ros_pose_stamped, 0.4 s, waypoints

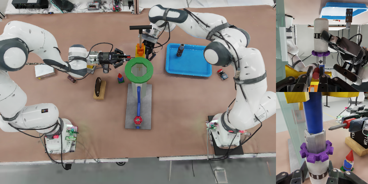R 384 -7 166, -78 41 -47, 46 89 0, 40. L 378 70 241, -4 -100 2, 100 -4 -1, 14. Camera -194 11 1120, 37 1 -93, -3 -100 -2
right_pose: {position: {x: 0.3839, y: -0.0069, z: 0.1664}, orientation: {x: -0.204, y: -0.831, z: -0.124, w: 0.502}}
right_gripper: {position: 0.0403}
left_pose: {position: {x: 0.3782, y: 0.0698, z: 0.2414}, orientation: {x: 0.503, y: 0.489, z: -0.516, w: 0.491}}
left_gripper: {position: 0.0142}

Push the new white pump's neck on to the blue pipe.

right_pose: {position: {x: 0.3839, y: -0.0070, z: 0.1664}, orientation: {x: -0.204, y: -0.831, z: -0.124, w: 0.502}}
right_gripper: {position: 0.0002}
left_pose: {position: {x: 0.3830, y: 0.0630, z: 0.2392}, orientation: {x: 0.502, y: 0.490, z: -0.509, w: 0.498}}
left_gripper: {position: 0.0003}
